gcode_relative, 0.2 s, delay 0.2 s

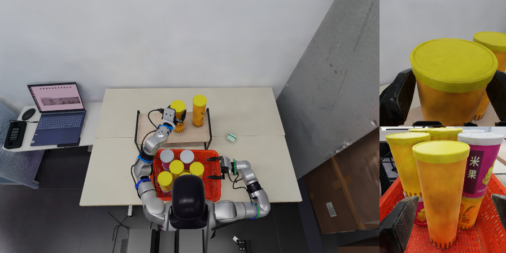R 215 -96 170, 1 99 -14, 100 -1 1, 77. L 456 44 343, 91 -42 -7, -42 -91 -2, 67. Camera -129 11 1174, 50 -2 -86, -3 -100 1

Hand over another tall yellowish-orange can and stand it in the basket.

T1 G91 G1 X17.9 Y-4.9 Z24.1 A0.0 B-0.3 C-1.4 S80.6
T2 G91 G1 X-19.8 Y-17.2 Z0.3 A0.1 B0.0 C-4.8 S53.7
